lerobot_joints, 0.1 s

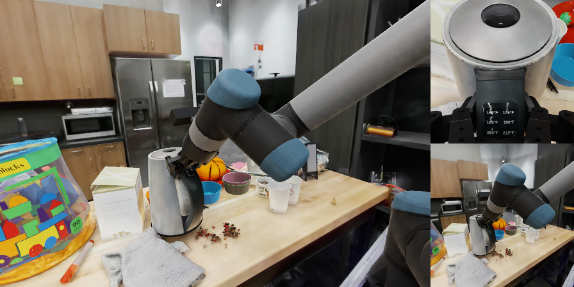R joints -152 -94 132 -169 -111 22, 429 277 217, 71 -3 -70, -4 -100 0, 36. Camera -24 530 418, 76 -60 -25, -63 -78 -4
{"j1.pos": -152.4, "j2.pos": -93.7, "j3.pos": 131.7, "j4.pos": -169.2, "j5.pos": -110.9, "j6.pos": 22.0, "grip.pos": 42}

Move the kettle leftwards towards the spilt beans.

{"j1.pos": -152.4, "j2.pos": -91.1, "j3.pos": 133.2, "j4.pos": -173.1, "j5.pos": -110.4, "j6.pos": 21.8, "grip.pos": 0}
